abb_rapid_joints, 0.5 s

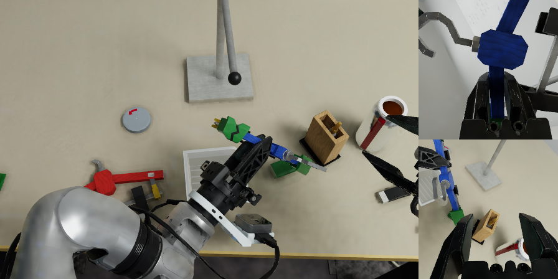R joints -8 -64 -23 -15 30 26 60, 309 -214 212, 69 62 -37, 72 -55 42, 48. L joints -85 16 -124 -13 6 83 38, 334 -74 153, 74 -65 18, 55 43 -71, 14. Camera 68 -2 670, 46 0 -89, 0 -100 0
T_ROB_R: MoveAbsJ [-7.8,-63.6,-22.9,-14.5,30.1,26.2,59.8], vmax, fine, tool0;
T_ROB_R: g_MoveTo 48.3;
T_ROB_L: MoveAbsJ [-85.3,16.5,-124.0,-12.9,5.8,83.4,37.6], vmax, fine, tool0;
T_ROB_L: g_MoveTo 14.0;

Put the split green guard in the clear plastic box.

T_ROB_R: MoveAbsJ [-16.2,-66.1,-17.2,-27.7,35.7,41.9,51.0], vmax, fine, tool0;
T_ROB_R: g_MoveTo 47.5;
T_ROB_L: MoveAbsJ [-85.1,16.6,-124.9,-11.8,6.1,83.9,37.4], vmax, fine, tool0;
T_ROB_L: g_MoveTo 0.0;
